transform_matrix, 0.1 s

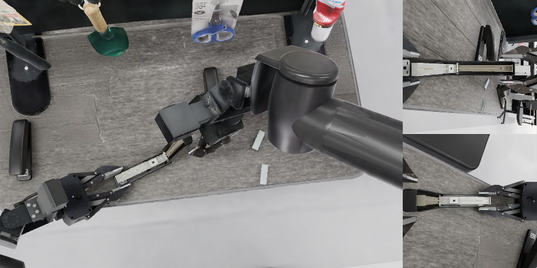R 447 -18 101, -15 45 -88, 95 33 0, 45. L 396 136 19, 30 -85 -43, -94 -33 -1, 29. Camera 291 -15 942, 19 -2 -98, -13 -99 0
right matrix: -0.288 0.945 -0.152 0.447 0.833 0.326 0.447 -0.018 0.472 0.002 -0.882 0.101; gripper: 0.045
left matrix: 0.137 -0.942 0.305 0.396 -0.404 -0.334 -0.851 0.136 0.904 -0.006 -0.427 0.019; gripper: 0.029

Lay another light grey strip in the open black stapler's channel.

right matrix: -0.289 0.945 -0.151 0.450 0.833 0.326 0.447 -0.028 0.471 0.003 -0.882 0.121; gripper: 0.060
left matrix: 0.138 -0.943 0.303 0.396 -0.405 -0.333 -0.852 0.136 0.904 -0.005 -0.428 0.019; gripper: 0.000
